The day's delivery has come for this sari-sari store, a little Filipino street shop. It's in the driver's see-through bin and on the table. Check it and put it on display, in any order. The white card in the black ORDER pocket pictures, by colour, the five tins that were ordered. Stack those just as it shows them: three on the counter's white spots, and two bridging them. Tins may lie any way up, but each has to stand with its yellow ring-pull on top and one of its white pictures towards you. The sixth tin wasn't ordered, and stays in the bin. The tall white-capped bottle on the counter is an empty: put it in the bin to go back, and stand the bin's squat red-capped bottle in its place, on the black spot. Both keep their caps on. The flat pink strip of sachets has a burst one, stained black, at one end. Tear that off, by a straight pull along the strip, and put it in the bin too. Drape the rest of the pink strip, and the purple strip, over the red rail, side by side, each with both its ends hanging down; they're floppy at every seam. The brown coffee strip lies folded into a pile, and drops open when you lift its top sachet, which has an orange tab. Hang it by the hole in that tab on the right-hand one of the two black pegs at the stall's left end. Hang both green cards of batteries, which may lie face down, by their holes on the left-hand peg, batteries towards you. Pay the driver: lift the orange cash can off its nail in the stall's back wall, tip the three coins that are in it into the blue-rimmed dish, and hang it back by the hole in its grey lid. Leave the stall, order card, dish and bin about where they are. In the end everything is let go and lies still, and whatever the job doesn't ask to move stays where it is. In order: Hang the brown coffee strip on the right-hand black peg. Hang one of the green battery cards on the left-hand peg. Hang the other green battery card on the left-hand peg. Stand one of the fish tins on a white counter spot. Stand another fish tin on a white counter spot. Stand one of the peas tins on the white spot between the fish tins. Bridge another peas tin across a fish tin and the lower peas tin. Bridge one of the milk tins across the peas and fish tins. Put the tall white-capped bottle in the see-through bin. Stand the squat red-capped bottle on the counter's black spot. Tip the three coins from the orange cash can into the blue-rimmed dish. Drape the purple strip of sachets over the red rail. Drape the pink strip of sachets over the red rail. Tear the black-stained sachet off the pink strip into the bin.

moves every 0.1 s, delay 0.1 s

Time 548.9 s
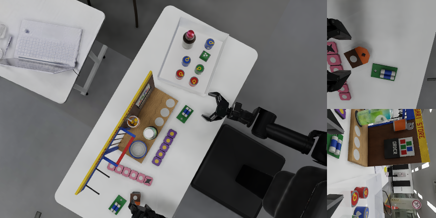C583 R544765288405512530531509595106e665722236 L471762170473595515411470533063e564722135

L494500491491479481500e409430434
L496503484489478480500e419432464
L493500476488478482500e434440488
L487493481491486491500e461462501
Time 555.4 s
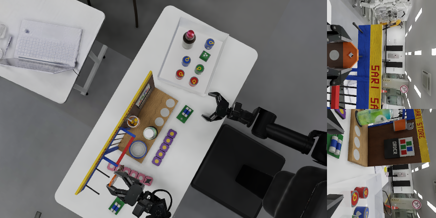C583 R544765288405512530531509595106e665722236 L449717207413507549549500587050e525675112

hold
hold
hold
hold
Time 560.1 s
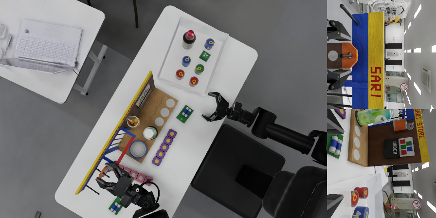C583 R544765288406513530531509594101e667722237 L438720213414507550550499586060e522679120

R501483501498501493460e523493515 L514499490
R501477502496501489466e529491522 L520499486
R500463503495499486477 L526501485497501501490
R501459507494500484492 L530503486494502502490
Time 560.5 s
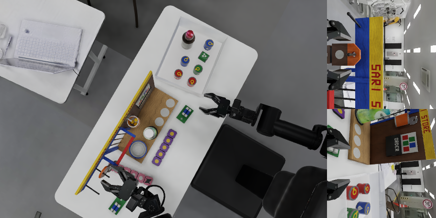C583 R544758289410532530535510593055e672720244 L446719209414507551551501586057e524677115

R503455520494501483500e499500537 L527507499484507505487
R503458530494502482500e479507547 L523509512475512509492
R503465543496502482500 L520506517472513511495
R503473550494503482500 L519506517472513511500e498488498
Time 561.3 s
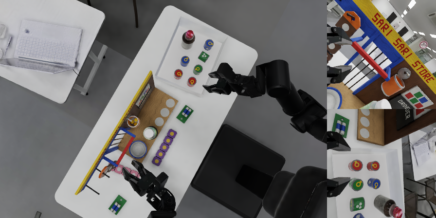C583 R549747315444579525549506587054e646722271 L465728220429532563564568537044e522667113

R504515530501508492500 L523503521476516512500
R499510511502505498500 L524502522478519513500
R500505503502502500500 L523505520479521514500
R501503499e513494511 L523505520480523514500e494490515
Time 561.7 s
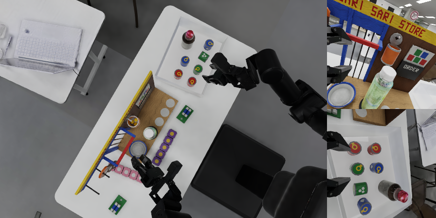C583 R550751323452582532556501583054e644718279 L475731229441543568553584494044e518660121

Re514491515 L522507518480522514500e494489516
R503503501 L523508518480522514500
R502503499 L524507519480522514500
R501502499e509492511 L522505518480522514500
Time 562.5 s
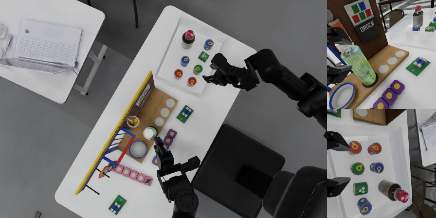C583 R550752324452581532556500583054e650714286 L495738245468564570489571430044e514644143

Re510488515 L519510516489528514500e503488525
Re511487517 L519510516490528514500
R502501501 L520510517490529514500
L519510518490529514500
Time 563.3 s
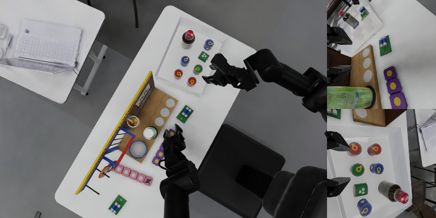C583 R550751323452581532556501583054e653711290 L512747259498578563414531459044e519638170

L521517517500531510500
L520518516500531509500e504521518
L517521514500531509500e503527514
L518520518502530508500
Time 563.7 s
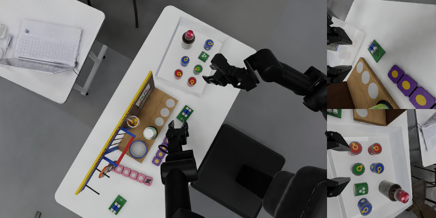C583 R550751323452581532556501583054e653711290 L519753266516579560402517504044e522644179

L518522516501530509500
L517523514501531509500e508533515
Re502496505 L512522511501526508500e503538505
Re502496505 L511519510501520505500
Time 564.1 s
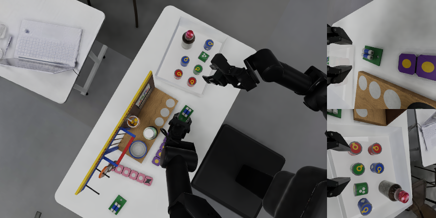C583 R550751323451581532556501583054e653710291 L525761272529581550412503547044e525655185

L508513506501513502500
L507509505501508501500
L504505502500504501500
L503502501
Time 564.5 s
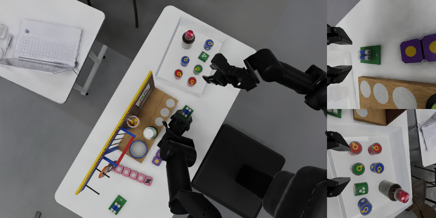C583 R550751323452581532556501583054e654710292 L527765274533582547419499559044e526663186

hold
hold
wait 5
L501504501
L502507502
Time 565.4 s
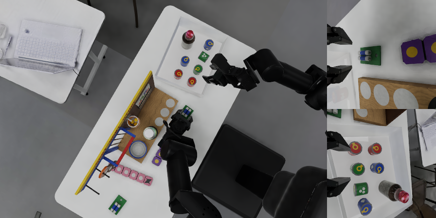C583 R550751323452581532556501583054e654709292 L527766274533582546419499559044e527666186

L505515506
L506522509
L510528510
L512530510500498497500
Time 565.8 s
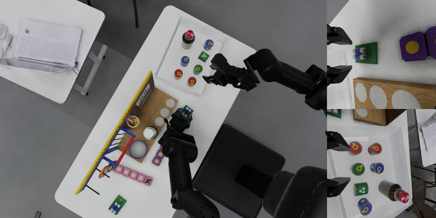C583 R550751323452581532556501583054e654709292 L528774277532583545420498560044e530676185

L511523508501497496500
L511515506502496495500
L506507503
L504503503
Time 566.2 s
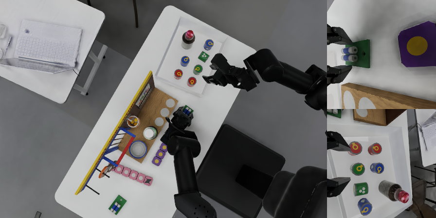C583 R550751323452581532556501583054e654709292 L531780279533582547419499558044e536690184

L501501501500500500466
L502500501500500499466
L501500500500500500477
L501501500500499499481
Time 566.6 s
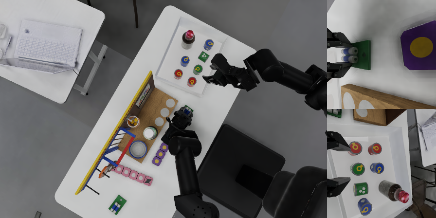C583 R550751323452581532556501583054e654709292 L531780280533582547419500558029e538693184

L500501500500500500481
L500501499499500500481
hold
hold
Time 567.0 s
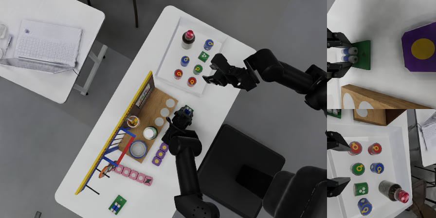C583 R550751323452581532556501583054e654709292 L531780280533582547419500558030e538693183

hold
hold
L500497500
L500492500
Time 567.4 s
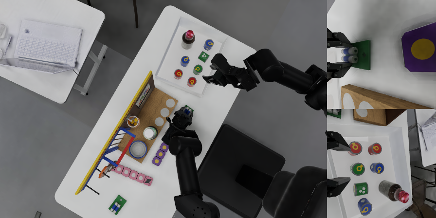C583 R550751323452581532556501583054e654709292 L531780279533582547419500558030e537693182

L499482500504497494490
L497472502509494488490
L493465498513491481490
L494461495515489476490
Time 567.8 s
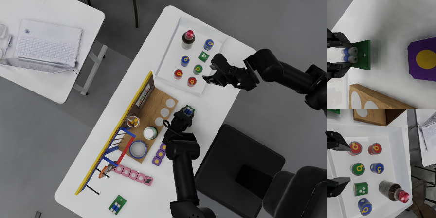C583 R550751323452581532556501583054e654709292 L532770279543570557416509553030e533694175

L489462489515488475490
L488462487516488474490
L486465483516487474490
L485468480516487474490
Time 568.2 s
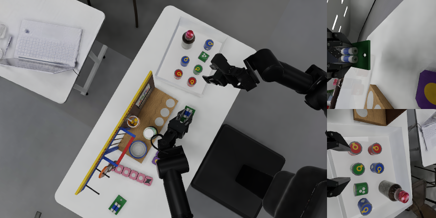C583 R550751323452581532556501583054e654709292 L528754274552535578415531542030e532700160

L484471477516487474490
L482474476516487474490
L481476474515487474490
L480478473515487474490
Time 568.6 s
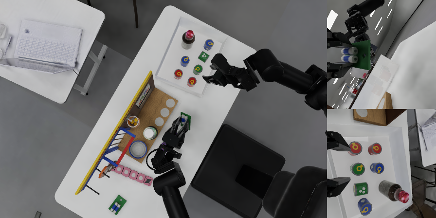C583 R550751323452581532556501583054e654709292 L522743264542496591425554537029e536707147

L479479471515485475490e524521474
L479481471515483476490e527521473
L478483469515483475490
L478486469514483476490
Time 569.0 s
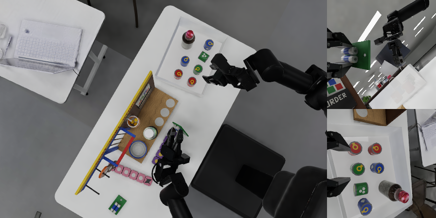C583 R550751323452581532556501583054e654709292 L513734253513464592440571536029e546714137

L477486468514483476490
L477487468514483476490
L476489468514483476490
L476489468515483476490
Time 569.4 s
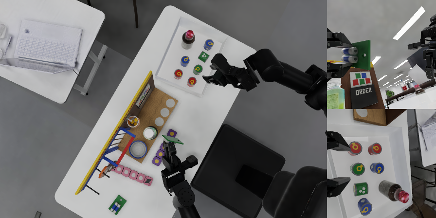C583 R550751323452581532556501583054e654709292 L503728239475447581458581540029e558720129

L477490469515483475490
L477491469514484475490
L476491468513485474490
L475492468513487473490
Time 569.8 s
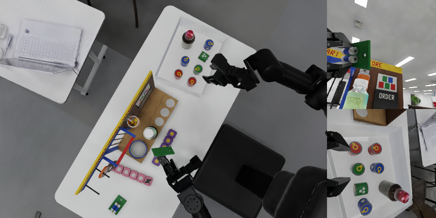C583 R550751323452581532556501583054e654709292 L492725226438450560479584549029e570724125

L475492468513487473490
L474493468512487473490e532506502
L474493469513487473490
L473493468513487473490
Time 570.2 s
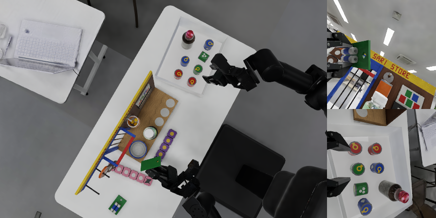C583 R550751323452581532556501583054e654709292 L482724214412473539503578563029e582726126

L472493469513487473490
L471493469514487473490
L471493472514491473490e487502512
L469492473514496472490e471499505
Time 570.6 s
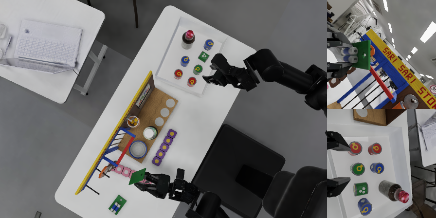C583 R550751323452581532556501583054e654709292 L471726202403509522523558578029e585727133

L465488475512500474490
L464488474513500474490
L463490477514500473490
L460489479514499474490e438483516
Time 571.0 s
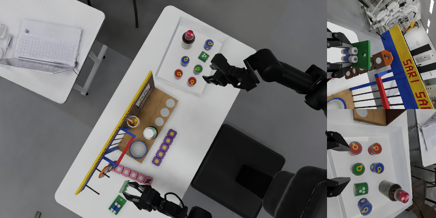C583 R550751323452581532556501583054e654709292 L459727192416546529545528585029e570725137

L463491485512499478490e441478511
L466490486509499483490
L477493493506500488490
L483493495504500493490
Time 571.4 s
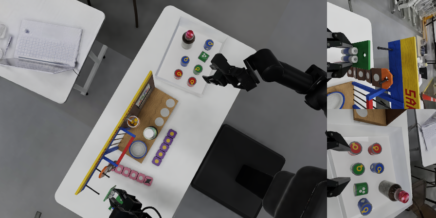C583 R550751323452581532556501583054e654709292 L448727188432563536549503587029e552719141

L492495499503500497490
L496496499
L499497500
L499497500
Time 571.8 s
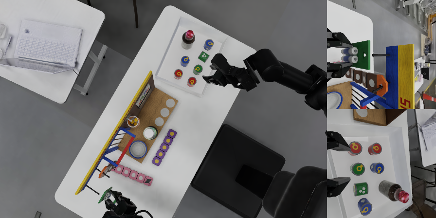C583 R550751323452581532556501583054e654709292 L446727187434564538549500587029e548716141

L499497500
L499497501
L499498501
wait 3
L499500501
L498500501
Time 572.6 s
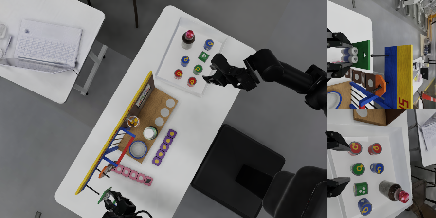C583 R550751323452581532556501583054e654709292 L446726187434564538549499587030e547716141

L496500503
L495500504
L496500504
L495500503
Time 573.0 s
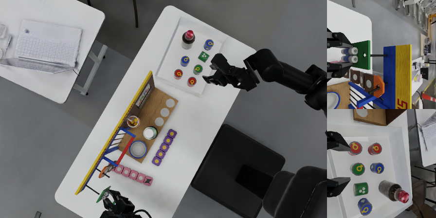C583 R550751323452581532556501583054e654709292 L444726188434564538549499587030e546716142

L494501504
L494501503
L494500503e494496496
L493500503e493495495
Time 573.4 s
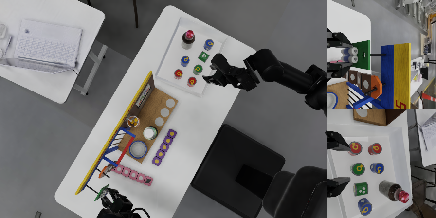C583 R550751323452581532556501583054e654709292 L442726190434564539549499587030e545715143

L494501501
L494501501
L493500502
L494500502
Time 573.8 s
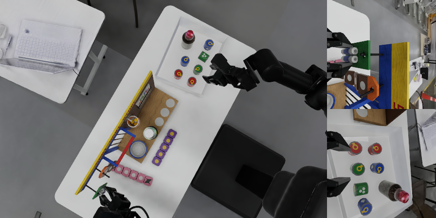C583 R550751323452581532556501583054e654709292 L440727191434564539549498587030e543713142

L494500502
L493501502
L494501502
L494501502e494495495
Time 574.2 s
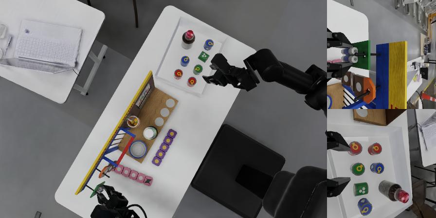C583 R550751323452581532556501583054e654709292 L438727193434564539549499587030e542712143

L493501502e493494495
L494501500
L494501502
L494501503
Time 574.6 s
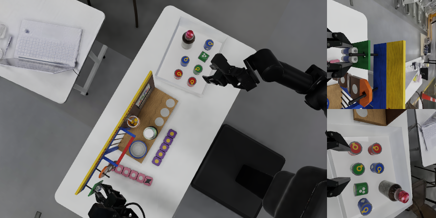C583 R550751323452581532556501583054e654709292 L435728194434564539549499587030e540711142

L495501502
L494501502
L493501502
L495501502e495495496
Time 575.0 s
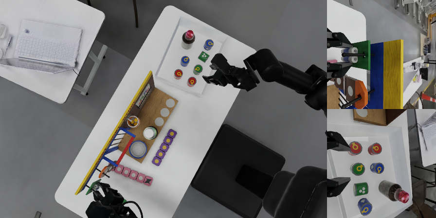C583 R550751323452581532556501583054e654709292 L433728195434564539549499587030e538709143

L497500501e495496494
L497501500
L498501500
hold
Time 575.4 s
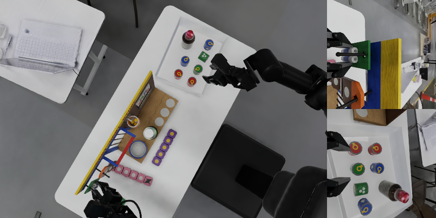C583 R550751323452581532556501583054e654709292 L432728196434564539549499587030e537708142

hold
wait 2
L500501499499500500514
L500501499499500500512
L500500499500500500509
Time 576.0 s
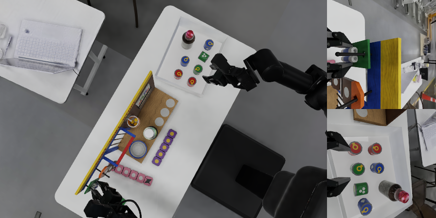C583 R550751323452581532556501583054e654709292 L432728196434564538550499587038e537708142

hold
hold
hold
hold
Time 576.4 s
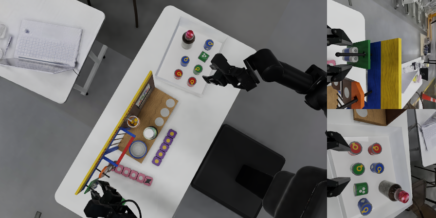C583 R550751323452581532556501583054e654709292 L432728196433564538549499587040e537708142

hold
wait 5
L503501498
L506501496
L515501491
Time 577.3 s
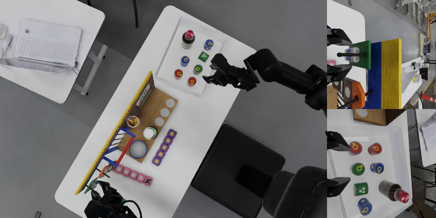C583 R550751323452581532556501583054e654709292 L433728195434564538550499587040e539709141

L521500487
L524504483497502499505
L525507481494504499505
L515514480485513498506
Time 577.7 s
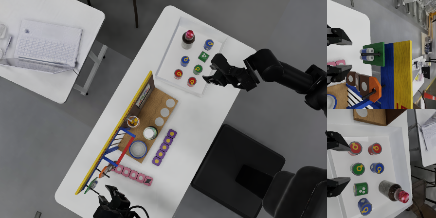C583 R550751323452581532556501583054e654709292 L443729189435566538552502585044e540709133

L505521481478521496500e471459450
L496522478474522496500e464445455
L494520476473522496500
L496519478473522496500
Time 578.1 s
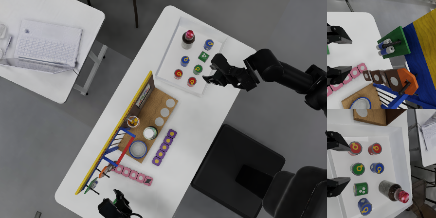C583 R550751323452581532556501583054e654709292 L445739183454583532578520559047e532695119

L494518478474522497500
L495518480475522497500
L495518479474522497500
L495518480475523497500
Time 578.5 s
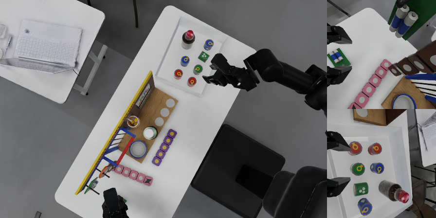C583 R550751323452581532556501583054e654709292 L445748175468594513594529520047e524681118

L495518481475523496500
L496519481475522496500
L497519484475523496500
L497519483475523496500
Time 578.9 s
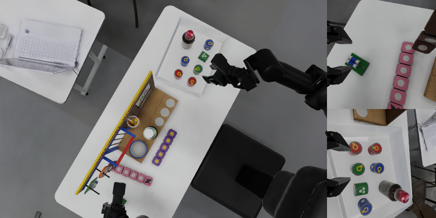C583 R550751323452581532556501583054e654709292 L444757166475596487595522478047e520676124

L497519484476522496500
L497517486479519496500
L497514488483516497500
L497508492488511498500
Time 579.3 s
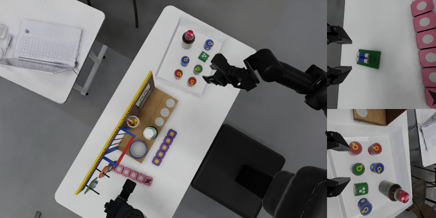C583 R550751323452581532556501583054e654709292 L444764160474590466585504447047e518676130

L498505495492506499500
L498501500497503500500
hold
L499499501
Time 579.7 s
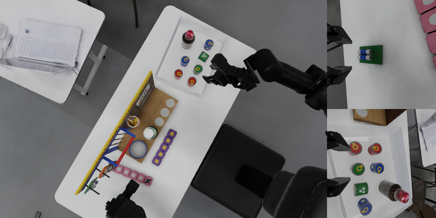C583 R550751323452581532556501583054e654709292 L444766159474588462582499443047e518677133

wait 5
L499504500
L499507500
L500518497500500500495
L500526496500500500495
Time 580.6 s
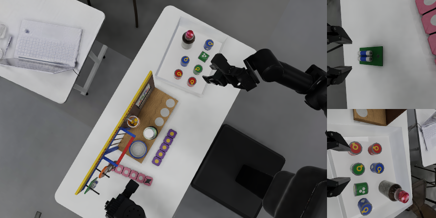C583 R550751323452581532556501583054e654709292 L442768159472588462581501442046e519678135

L500531494
L498531494
L499523495
L501516496
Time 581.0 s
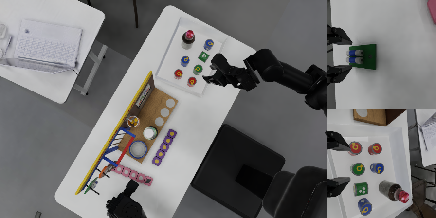C583 R550751323452581532556501583054e654709292 L441779156472588462581500442043e520684140

L501509499
L502505499
L501502500500500499467
L501502500500500499467
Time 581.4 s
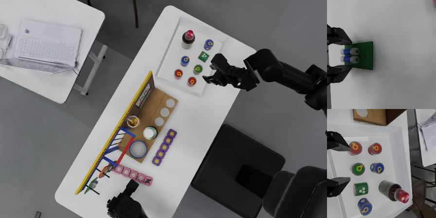C583 R550751323452581532556501583054e654709292 L441781156473588462581500442032e521686143

L501502501500499500479
L502502501500499500481
L502502501500500499481
L502502501500500499481
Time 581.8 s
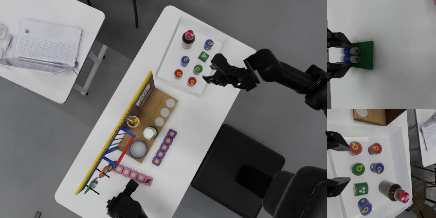C583 R550751323452581532556501583054e654709292 L441781156473588461582500442029e521686143

hold
hold
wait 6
L501497500
L501493500
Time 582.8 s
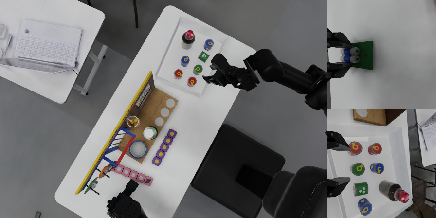C583 R550751323452581532556501583054e654709292 L441781156473588461582499442029e521685141

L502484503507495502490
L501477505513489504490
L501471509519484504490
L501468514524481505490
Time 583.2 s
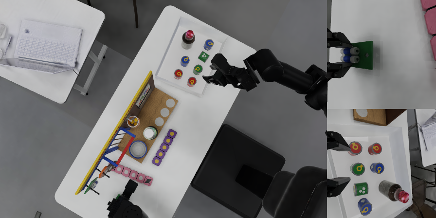C583 R550751323452581532556501583054e654709292 L444774159475593473589511456024e520682132

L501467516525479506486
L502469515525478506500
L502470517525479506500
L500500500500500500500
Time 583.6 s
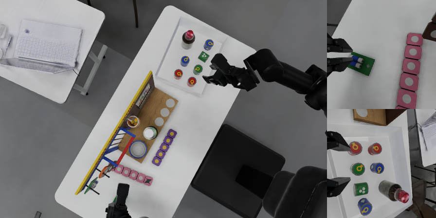C583 R550751323452581532556501583054e654709292 L445761167471596501595529493011e522679121

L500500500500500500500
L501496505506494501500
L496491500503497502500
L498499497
